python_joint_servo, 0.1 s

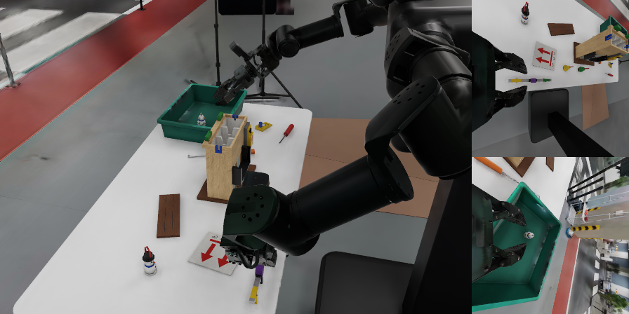R joints -50 -60 65 -76 -65 19 12, 614 -363 108, 69 33 -64, 42 -91 0, 50. L joints -24 96 -58 -94 29 -21 -55, 290 414 118, 1 -53 -85, -100 -1 0, 35. Camera 152 1109 837, 21 -82 -54, -97 -25 0
right.servo_j([-0.880, -1.051, 1.133, -1.330, -1.139, 0.334, 0.214])
right.gripper.move(0.050)
left.servo_j([-0.419, 1.678, -1.008, -1.634, 0.507, -0.360, -0.962])
left.gripper.move(0.035)

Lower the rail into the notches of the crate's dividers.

left.servo_j([-0.418, 1.680, -1.010, -1.638, 0.505, -0.357, -0.962])
left.gripper.move(0.036)
